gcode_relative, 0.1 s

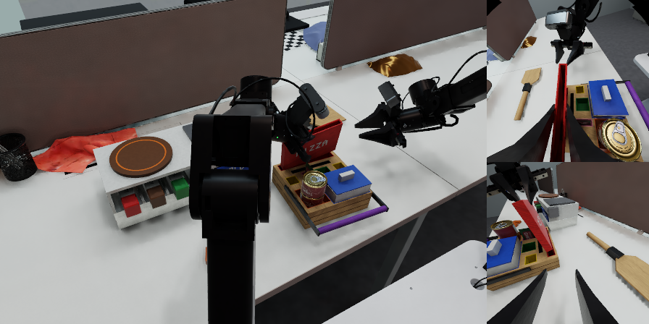R 408 -260 105, 44 86 -28, 89 -45 0, 43. L 394 -77 161, 8 -87 -49, -97 5 -25, 16. Camera -113 349 631, 68 -35 -65, -45 -89 0

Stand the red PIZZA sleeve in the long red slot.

T1 G91 G1 X0.0 Y0.0 Z0.0 A0.0 B0.0 C0.0 S43.7
T2 G91 G1 X1.4 Y0.6 Z-0.4 A0.4 B1.2 C-0.2 S0.0
